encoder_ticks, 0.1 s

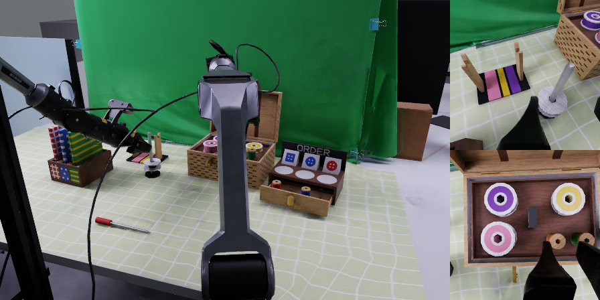R joints 24 127 -118 -13 65 33, 508 -132 137, 40 -5 -92, -11 -99 0, 33. L joints -22 101 -49 1 -13 0, 426 129 109, 76 -31 -57, -38 -93 0, 64. Camera -370 -413 490, 87 31 -39, 34 -94 0
2319,3489,708,1904,2785,2420,33,1800,3197,1494,2055,1903,2054,64

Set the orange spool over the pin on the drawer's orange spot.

2318,3481,715,1903,2783,2424,34,1796,3199,1432,2054,2050,2046,65
